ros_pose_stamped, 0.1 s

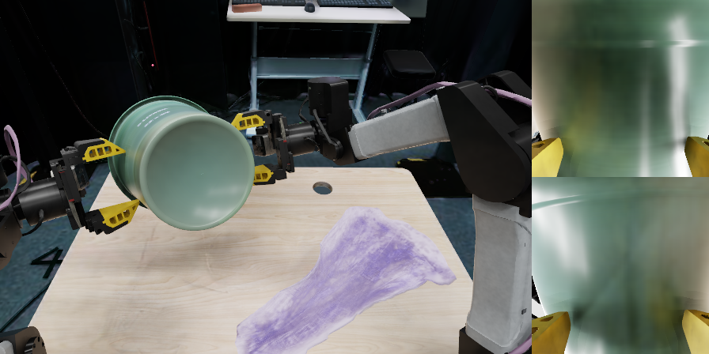R 325 37 218, -26 96 -6, -42 -17 -89, 72. L 244 210 222, 54 -84 -8, 39 17 91, 79. Camera -168 9 563, 77 -3 -63, -2 -100 2
right_pose: {position: {x: 0.3246, y: 0.0375, z: 0.2182}, orientation: {x: -0.725, y: 0.075, z: 0.243, w: 0.640}}
right_gripper: {position: 0.0723}
left_pose: {position: {x: 0.2437, y: 0.2103, z: 0.2216}, orientation: {x: 0.643, y: 0.352, z: 0.048, w: 0.678}}
left_gripper: {position: 0.0793}

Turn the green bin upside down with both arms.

right_pose: {position: {x: 0.2953, y: 0.0760, z: 0.2213}, orientation: {x: -0.732, y: 0.114, z: 0.348, w: 0.575}}
right_gripper: {position: 0.0713}
left_pose: {position: {x: 0.2332, y: 0.2165, z: 0.2256}, orientation: {x: 0.611, y: 0.440, z: -0.027, w: 0.658}}
left_gripper: {position: 0.0791}
